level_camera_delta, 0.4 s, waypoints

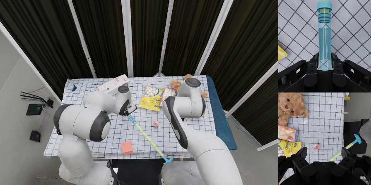R 234 892 430, -1 100 0, -2 0 -100, 85. L -98 1130 559, 0 100 0, -77 0 -63, 27. Camera 1211, 0 83 56, 100 0 0

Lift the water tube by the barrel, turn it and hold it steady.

R509526511500499500495 L496500493500487500473
